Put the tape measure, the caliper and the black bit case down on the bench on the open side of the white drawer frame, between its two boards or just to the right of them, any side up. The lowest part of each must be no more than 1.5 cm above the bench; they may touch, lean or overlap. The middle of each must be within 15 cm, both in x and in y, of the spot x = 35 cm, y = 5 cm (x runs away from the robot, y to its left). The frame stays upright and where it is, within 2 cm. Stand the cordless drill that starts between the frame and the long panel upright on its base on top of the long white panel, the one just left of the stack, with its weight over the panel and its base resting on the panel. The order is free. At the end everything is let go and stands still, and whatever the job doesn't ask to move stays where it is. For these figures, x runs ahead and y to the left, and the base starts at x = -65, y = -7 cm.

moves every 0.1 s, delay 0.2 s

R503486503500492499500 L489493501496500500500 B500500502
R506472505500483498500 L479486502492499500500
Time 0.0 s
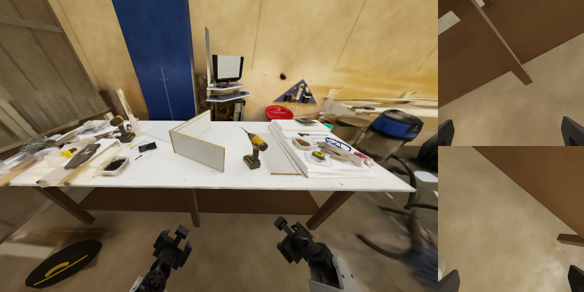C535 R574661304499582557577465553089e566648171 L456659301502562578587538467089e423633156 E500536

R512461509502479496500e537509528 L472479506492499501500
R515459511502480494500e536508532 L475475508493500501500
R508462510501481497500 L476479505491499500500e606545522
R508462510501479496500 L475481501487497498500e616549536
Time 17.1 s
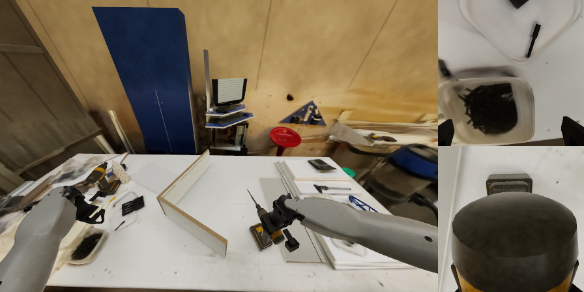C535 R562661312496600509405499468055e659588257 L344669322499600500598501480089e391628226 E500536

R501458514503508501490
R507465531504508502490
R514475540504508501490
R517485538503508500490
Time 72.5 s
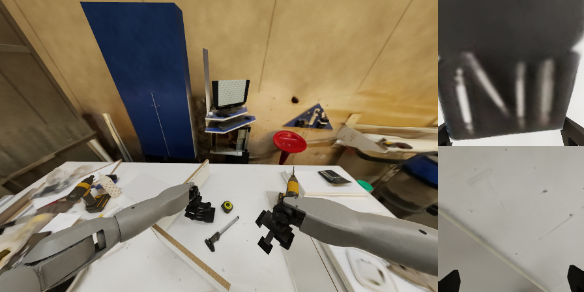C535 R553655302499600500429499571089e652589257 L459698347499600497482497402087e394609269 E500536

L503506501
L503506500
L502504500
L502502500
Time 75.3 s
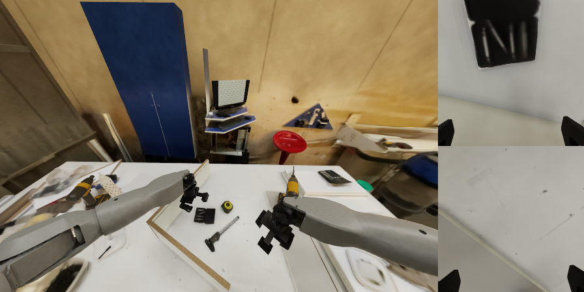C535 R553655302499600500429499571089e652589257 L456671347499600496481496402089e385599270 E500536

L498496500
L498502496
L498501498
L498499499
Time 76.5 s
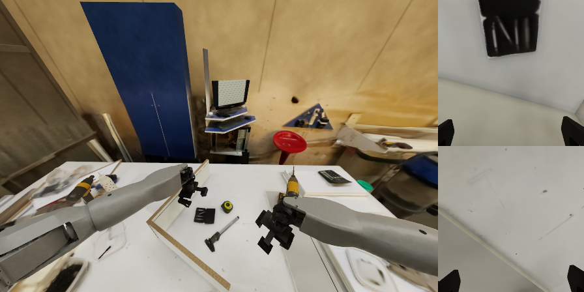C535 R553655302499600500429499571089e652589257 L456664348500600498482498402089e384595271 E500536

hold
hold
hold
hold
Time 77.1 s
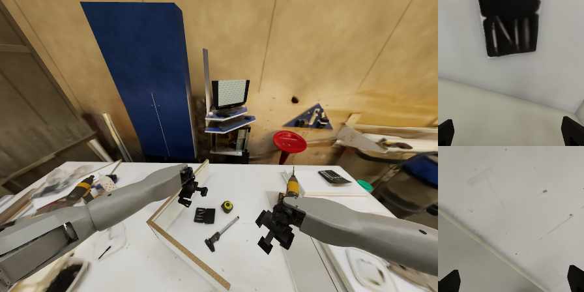C535 R553655302499600500429499571089e652589257 L456664348500600498482498402089e384595271 E500536

done
